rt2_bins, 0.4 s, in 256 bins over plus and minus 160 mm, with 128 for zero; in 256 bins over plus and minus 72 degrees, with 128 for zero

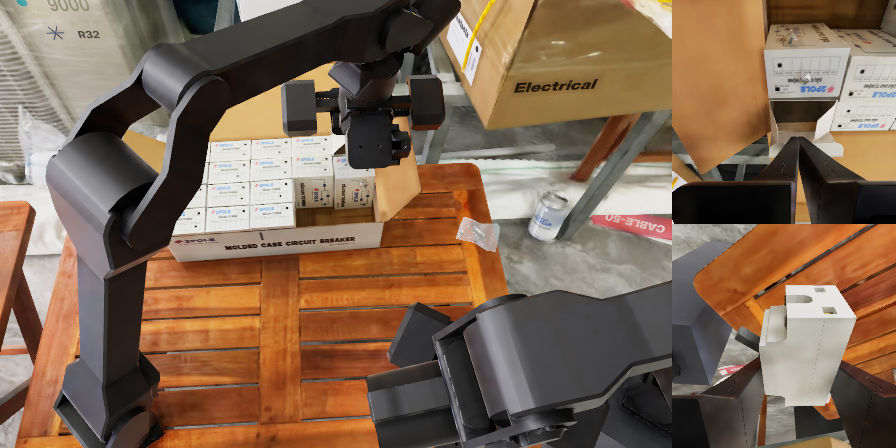R 21 -84 100, 29 -18 -94, 52 85 0, 36. L 337 25 122, 34 2 -94, -2 100 1, 0. Camera -111 80 636, 51 -3 -86, -5 -100 1

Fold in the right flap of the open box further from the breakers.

0 128 128 128 128 128 128 167 133 128 129 128 128 128 255
